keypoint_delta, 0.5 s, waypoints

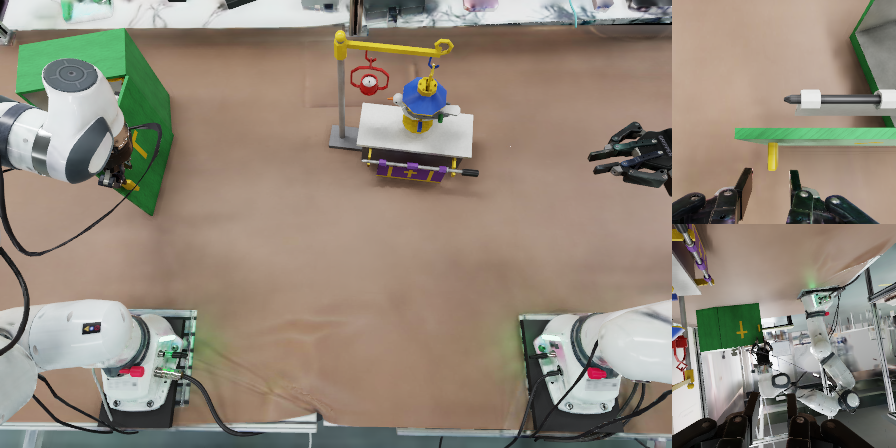R 471 679 345, -97 21 -10, 7 -14 -99, 24. L -498 812 400, -30 95 2, 11 1 99, 32. Camera 1051, -2 95 32, 100 2 0

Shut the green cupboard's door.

R500500500500499496500500504 L500508498498499497499500506
